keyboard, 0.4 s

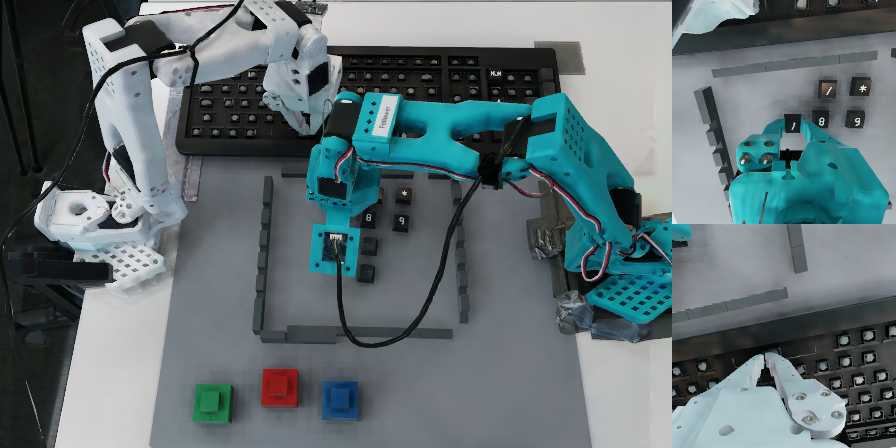R -53 557 381, 0 100 0, -97 0 23, 0. L -10 556 276, -1 100 3, 99 2 -13, 14. Camera 582, -1 91 42, 100 1 0

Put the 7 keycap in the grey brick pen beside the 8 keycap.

L> d1 f1 w3 l1 z15
